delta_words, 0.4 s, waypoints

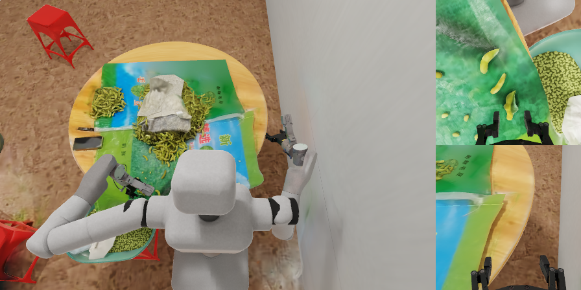R 313 1085 623, -21 61 77, 96 0 27, 70. L -375 1169 341, 14 99 -6, -39 0 -92, 38. Camera 1212, 2 89 45, 100 -2 0

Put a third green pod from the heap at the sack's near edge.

L left 12 up 20 away 5 tipaway 1 open 32
